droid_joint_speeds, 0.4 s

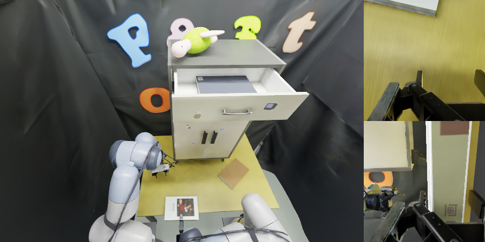R joints 107 90 3 -91 -72 88 93, 133 50 16, 100 -3 -1, -1 1 -100, 64. L joints -15 38 3 -128 -19 145 -6, 404 205 137, -36 -7 -93, -20 98 0, 74. Camera -55 67 1309, 68 -4 -73, -6 -100 1

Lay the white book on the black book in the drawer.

[0.02, 0.00, -0.02, 0.00, 0.02, 0.01, 0.00, 0.27, 0.00, 0.00, 0.00, 0.00, 0.00, 0.00, 0.00, 0.16]
